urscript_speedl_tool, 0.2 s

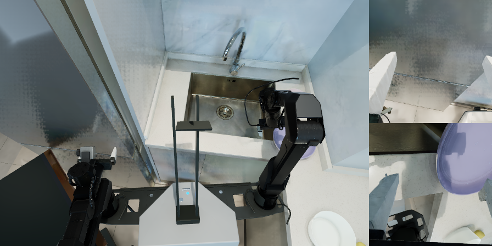R 416 825 417, 37 93 -5, 93 -37 -4, 101. L -327 764 305, -7 36 93, 100 5 6, 101. Camera 904, 1 87 50, 100 -1 0

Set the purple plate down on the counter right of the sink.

speedl(in_tool([0.003, 0.008, -0.110, 0.00, 0.01, -0.01]), a=5) # right
rq_move(0) # right
speedl(in_tool([0.000, 0.000, 0.000, 0.00, 0.00, 0.00]), a=5) # left
rq_move(0) # left
